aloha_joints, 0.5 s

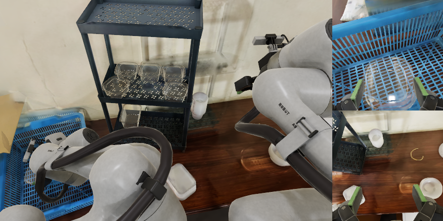R joints -3 -62 -8 -160 -2 127 -5, 355 -363 413, 50 2 -87, -1 -100 -3, 90. L joints 84 -58 -114 -158 -25 159 -88, 375 415 68, 6 75 -65, 100 -10 -2, 88. Camera -117 -2 925, 64 -12 -76, -18 -98 0
[1.468, -1.020, -1.982, -2.757, -0.434, 2.775, -1.533, 0.97, -0.058, -1.082, -0.142, -2.786, -0.036, 2.220, -0.084, 0.99]

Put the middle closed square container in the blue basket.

[1.501, -1.063, -2.041, -2.733, -0.472, 2.810, -1.552, 0.83, -0.058, -1.082, -0.142, -2.786, -0.036, 2.220, -0.084, 0.99]
